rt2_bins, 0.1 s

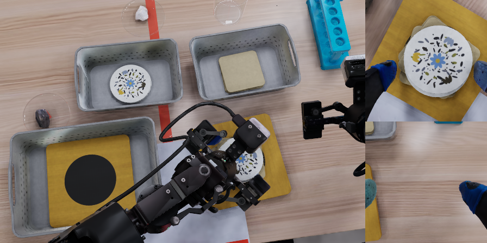R 286 -303 111, 50 -2 -87, -3 -100 0, 94. L 234 -122 50, 29 -43 -85, -83 -55 0, 90. Camera 51 5 903, 30 -4 -95, -14 -99 0

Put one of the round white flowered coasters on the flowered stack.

0 128 128 128 128 128 128 0 128 128 128 128 128 128 36
